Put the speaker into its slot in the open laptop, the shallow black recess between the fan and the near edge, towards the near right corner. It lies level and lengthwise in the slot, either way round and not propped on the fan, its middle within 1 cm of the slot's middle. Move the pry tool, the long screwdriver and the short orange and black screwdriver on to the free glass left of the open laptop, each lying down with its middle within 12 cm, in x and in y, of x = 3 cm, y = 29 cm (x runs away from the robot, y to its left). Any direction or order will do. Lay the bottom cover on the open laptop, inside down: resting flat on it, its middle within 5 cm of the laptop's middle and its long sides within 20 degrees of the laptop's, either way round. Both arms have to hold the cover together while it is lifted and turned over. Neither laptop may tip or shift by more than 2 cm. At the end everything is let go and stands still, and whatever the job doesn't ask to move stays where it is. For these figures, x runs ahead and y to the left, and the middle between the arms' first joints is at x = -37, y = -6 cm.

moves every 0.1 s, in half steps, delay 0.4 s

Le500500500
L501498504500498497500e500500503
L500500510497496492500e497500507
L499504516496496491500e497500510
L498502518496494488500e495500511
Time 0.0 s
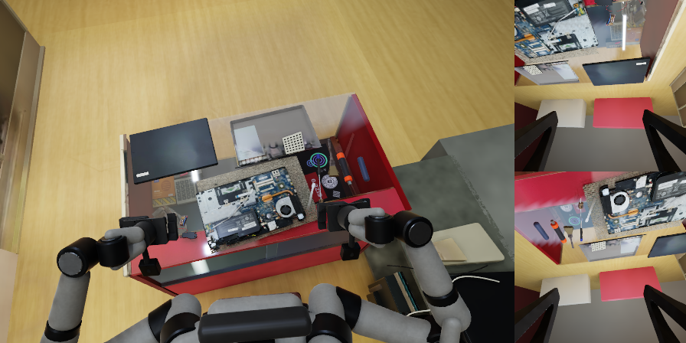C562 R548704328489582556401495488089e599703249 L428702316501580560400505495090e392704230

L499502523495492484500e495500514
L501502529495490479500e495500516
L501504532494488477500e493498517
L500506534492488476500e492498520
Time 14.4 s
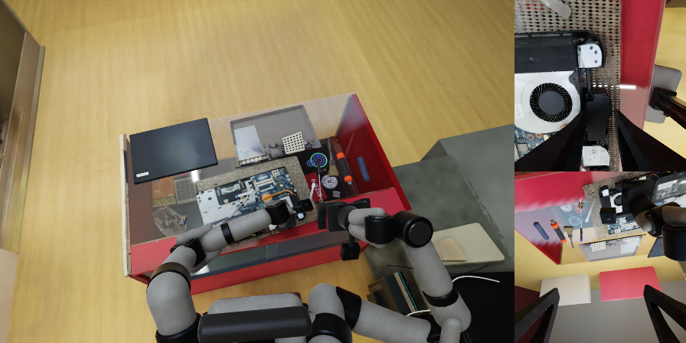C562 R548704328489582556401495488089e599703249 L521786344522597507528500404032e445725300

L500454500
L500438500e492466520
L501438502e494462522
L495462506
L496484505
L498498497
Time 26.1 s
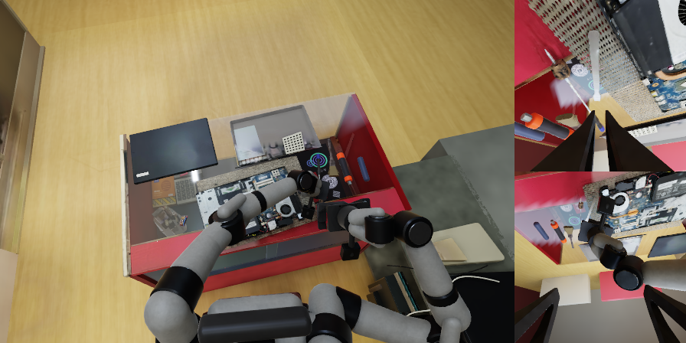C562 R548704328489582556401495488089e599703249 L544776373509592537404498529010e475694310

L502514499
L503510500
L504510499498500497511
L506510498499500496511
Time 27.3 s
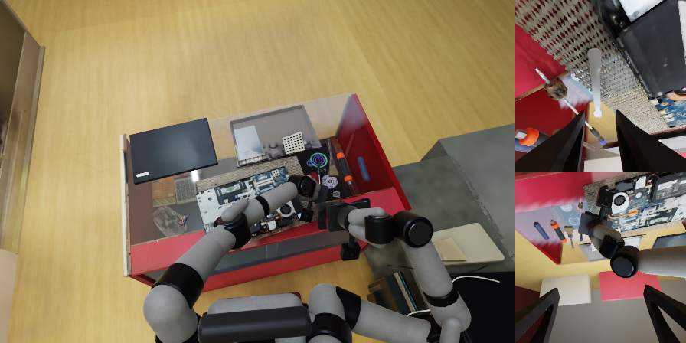C562 R548704328489582556401495488089e599703249 L544784372509593536404498529032e478698309

L503512498
L503512500
L506512498
L508510497e502518499
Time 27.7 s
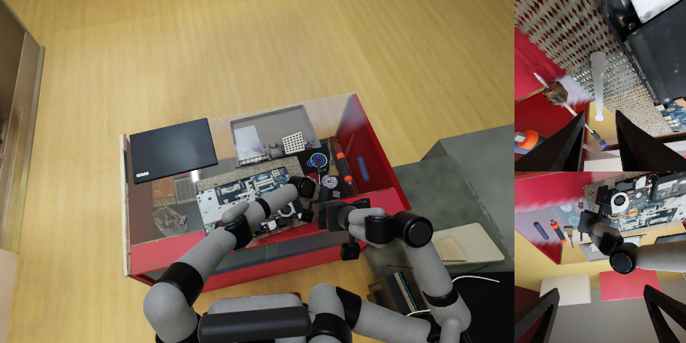C562 R548704328489582556401495488089e599703249 L545786373510592537404499528032e479700308

L505508496e497522500
L505508496
L499510498
L500510500
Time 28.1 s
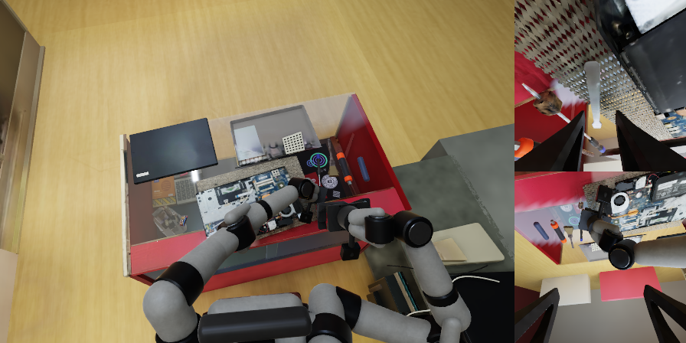C562 R548704328489582556401495488089e599703249 L544789373509592537404498528032e481701308

L506508498e500518497
L500500500500500500500
L500500500
hold
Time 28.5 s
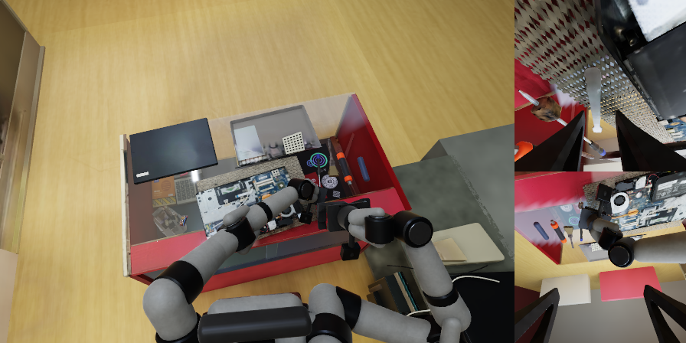C562 R548704328489582556401495488089e599703249 L544790373509592537404498528032e480704308

hold
L498502501
L498504501
L500504500500500500495
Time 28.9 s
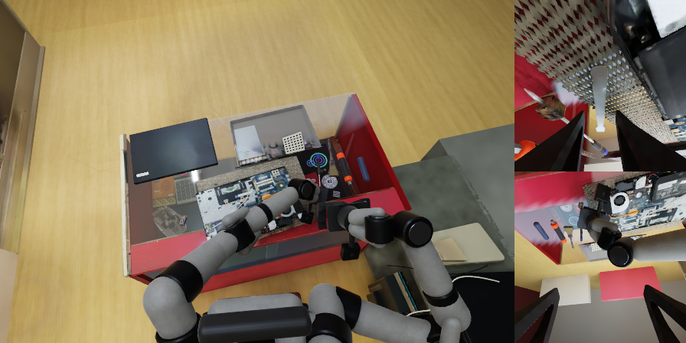C562 R548704328489582556401495488089e599703249 L545790373510592538404498528032e480705307

L502502499499500498495e494508499
L502502499499500498490e494508499
L502502496499500498490
L502502496500500500490
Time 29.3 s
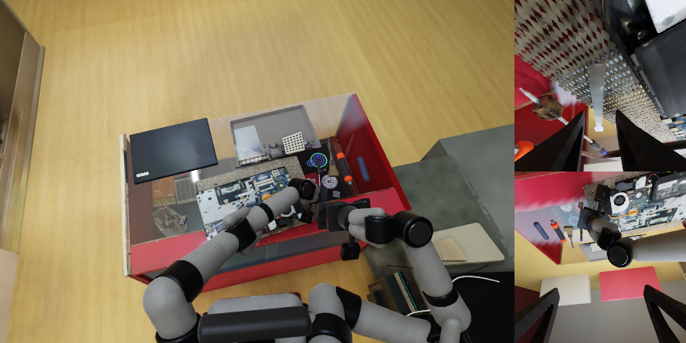C562 R548704328489582556401495488089e599703249 L545790374509592538404498528032e481705307

L502502499500500500491
L503502498499500498492
L500502497500500500494
L500502497500500500495
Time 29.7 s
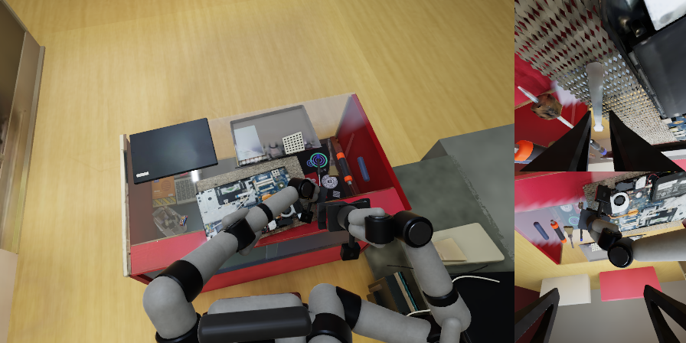C562 R548704328489582556401495488089e599703249 L545790374510592538404498529017e480706307

L500502500500500500495
L498474501500500500505
L498446501
L494424509
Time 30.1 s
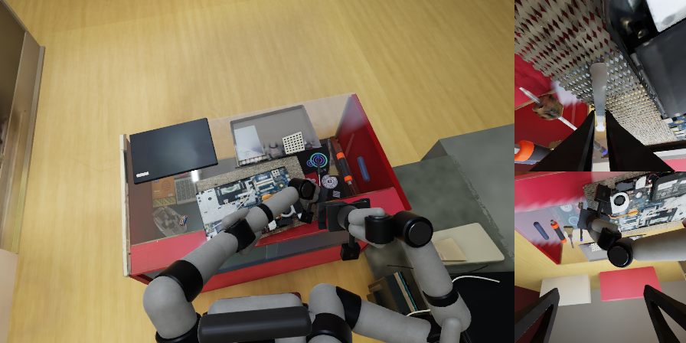C562 R548704328489582556401495488089e599703249 L545790374510592538404498529011e480706307

L493420515
L495454506
L493484507
L495496504
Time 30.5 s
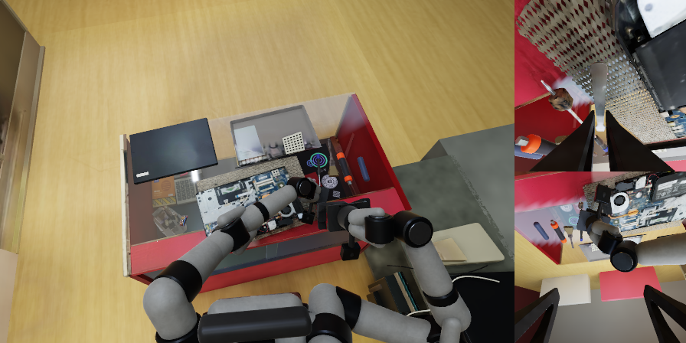C562 R548704328489582556401495488089e599703249 L546785372511593535404500528011e476706308

L498494501
L498494501
L498496501
L503494500
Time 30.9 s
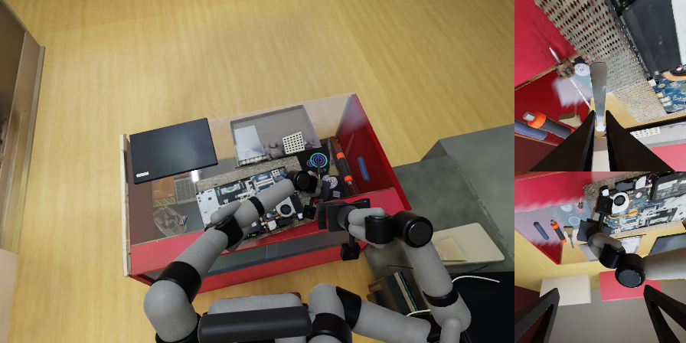C562 R548704328489582556401495488089e599703249 L546777373511592537404500529011e472705310

L501494502
L501496502
hold
hold
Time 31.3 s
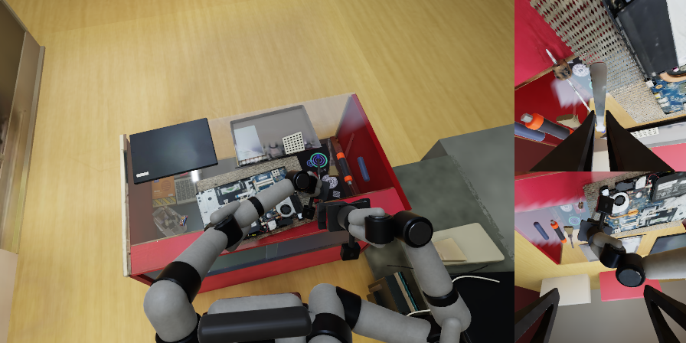C562 R548704328489582556401495488089e599703249 L545777373510592537404499528011e472705310

hold
L473496493500496500500
L442494485500494500500
L429500490500490500500
L416506494500488503500
L422502487501490502500
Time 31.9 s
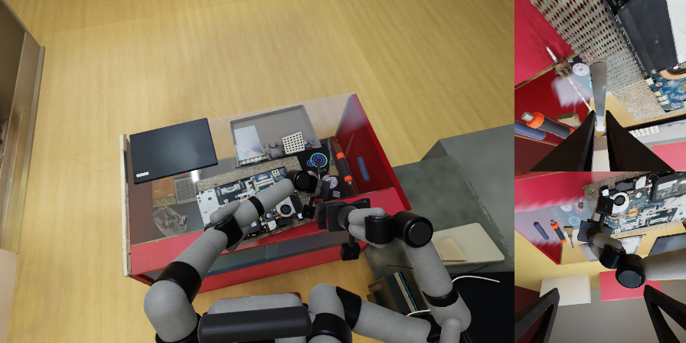C562 R548704328489582556401495488089e599703249 L545776372510592537404499529011e470705310

L432498488500492500500
L427502488498490501500
L423500489500488500500
L432500488500490500500
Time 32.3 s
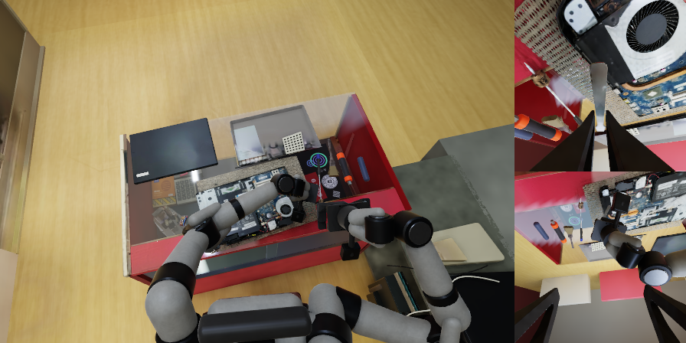C562 R548704328489582556401495488089e599703249 L533775369509592537403499524011e454709309

L429504487501490502500
L427502484500490500500
L432504485500490500500
L427506488498490501500
